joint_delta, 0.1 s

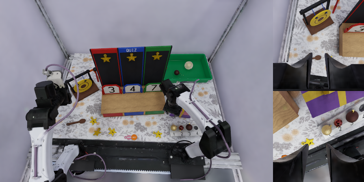R joints 27 85 70 -73 16 51, 217 -214 144, 17 -22 -96, -41 -90 14, 40. L joints 6 49 71 -58 -1 -1, 226 338 304, 81 12 -58, 14 -99 -1, 28. Camera -148 -20 999, 51 1 -86, 4 -100 1

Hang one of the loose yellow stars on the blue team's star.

R556459438569460309505 L500500500500500500499
